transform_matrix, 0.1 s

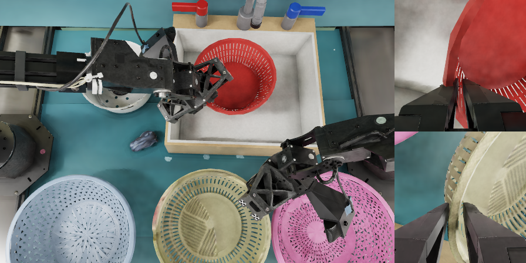R -102 -105 132, -27 36 -89, -62 64 45, 12. L 107 -20 128, 23 -35 -91, 47 -77 42, 2. Camera -129 3 677, 28 0 -96, 0 -100 0
right matrix: -0.733 -0.622 -0.274 -0.102 -0.678 0.642 0.358 -0.105 -0.047 0.448 -0.893 0.132; gripper: 0.012
left matrix: 0.852 0.471 0.231 0.107 0.524 -0.775 -0.354 -0.020 0.012 0.423 -0.906 0.128; gripper: 0.002

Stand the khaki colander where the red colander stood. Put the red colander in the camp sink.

right matrix: -0.705 -0.644 -0.296 -0.108 -0.708 0.620 0.339 -0.090 -0.034 0.449 -0.893 0.107; gripper: 0.000
left matrix: 0.826 0.507 0.247 0.114 0.563 -0.762 -0.319 -0.038 0.027 0.403 -0.915 0.102; gripper: 0.000
